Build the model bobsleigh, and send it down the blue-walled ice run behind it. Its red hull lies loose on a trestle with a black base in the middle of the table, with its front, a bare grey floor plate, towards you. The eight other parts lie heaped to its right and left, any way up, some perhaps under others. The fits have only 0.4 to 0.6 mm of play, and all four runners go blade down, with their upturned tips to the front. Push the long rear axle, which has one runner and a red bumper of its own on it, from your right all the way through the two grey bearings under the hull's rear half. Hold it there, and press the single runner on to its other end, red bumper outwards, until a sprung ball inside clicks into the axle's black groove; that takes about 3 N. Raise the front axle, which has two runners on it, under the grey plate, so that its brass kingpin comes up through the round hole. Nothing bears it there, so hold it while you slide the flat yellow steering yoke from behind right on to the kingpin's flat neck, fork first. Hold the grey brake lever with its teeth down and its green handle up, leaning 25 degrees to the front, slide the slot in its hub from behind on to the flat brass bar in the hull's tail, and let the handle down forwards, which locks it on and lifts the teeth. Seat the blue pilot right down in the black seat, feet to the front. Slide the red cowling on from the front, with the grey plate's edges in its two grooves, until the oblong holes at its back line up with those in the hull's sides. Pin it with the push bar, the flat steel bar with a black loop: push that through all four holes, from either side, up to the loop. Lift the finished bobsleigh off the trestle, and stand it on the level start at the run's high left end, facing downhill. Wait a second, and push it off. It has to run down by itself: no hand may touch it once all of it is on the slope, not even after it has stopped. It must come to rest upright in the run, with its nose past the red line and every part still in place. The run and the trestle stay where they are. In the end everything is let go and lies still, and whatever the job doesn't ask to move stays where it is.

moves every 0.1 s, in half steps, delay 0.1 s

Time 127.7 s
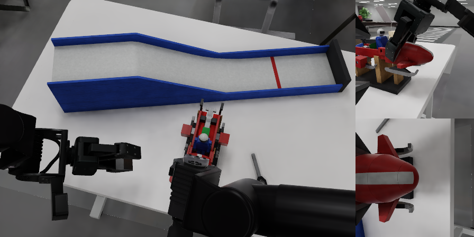C563 R510689314512586549403500524058e576604258 L477681315593535508466594494061e385592286

hold
R500500502500500502518
R500500502500500502518
R500500502500500500516
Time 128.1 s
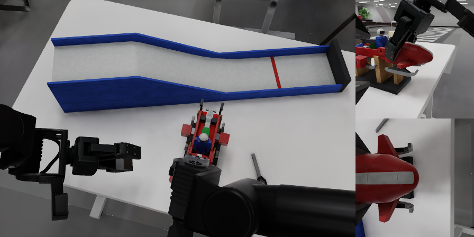C563 R510689314511586549403499524065e576604258 L477681315593535508466594494061e385592286

R500500498500500500505
hold
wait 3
R498484490
R495468481
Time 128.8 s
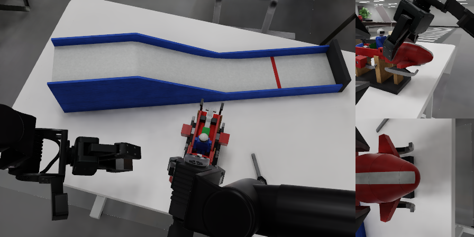C563 R510689313512586549403499524075e578603257 L477681315593535508466594494061e385592286

R502440473502498500500
R509422467504496499500
R546424479509486502491
R580436489513476501491
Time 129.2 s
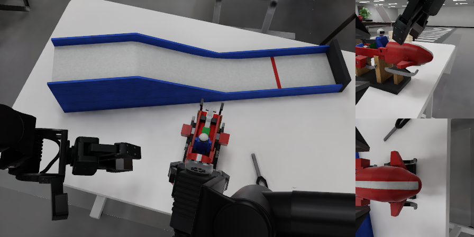C563 R511678307510585551402499521074e583599255 L477681315593535508466594494061e385592286

R600472495514478499482
R589500493512478499487
R589538487510478498480
R592558490512480497486
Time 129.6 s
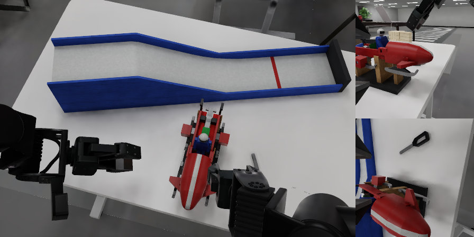C563 R528673306499580560400497503055e599591243 L477681315593535508466594494061e385592286

R591588484510482498491
R587606485508482498500e523520459
R570604485504486499500e509524477
R557590488503490497500
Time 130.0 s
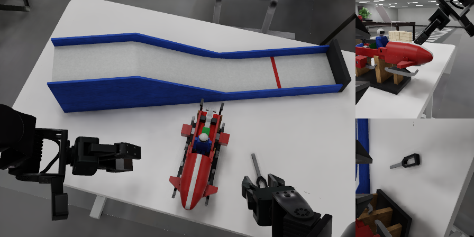C563 R544689305490574566401498487044e606593233 L477681315593535508466594494061e385592286

R539566491501494498500
R529550491500496498500
R514524499
R506510499
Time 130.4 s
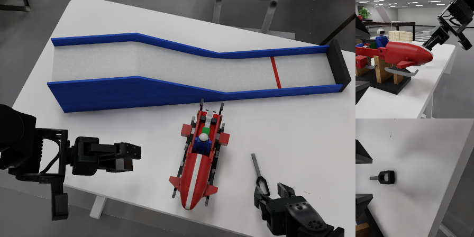C563 R551701304488573567401499483044e606598231 L477681315593535508466594494061e385592286

hold
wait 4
R496514511
R493526522503500497500
R492532529
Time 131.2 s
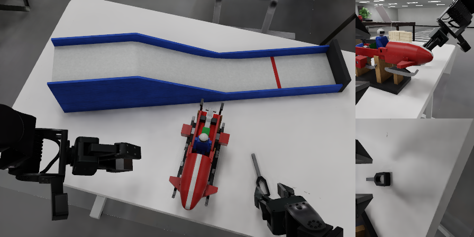C563 R551703305488573567402499482044e605599232 L477681315593535508466594494061e385592286

R494532528
R497524523
R497516515
R498510509
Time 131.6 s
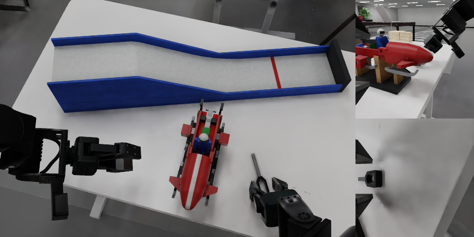C563 R550709310488573568402501482044e601603236 L477681315593535508466594494061e385592286

R498504507
R499500504500500500460
R499500502500500500460
R500500502500500500468
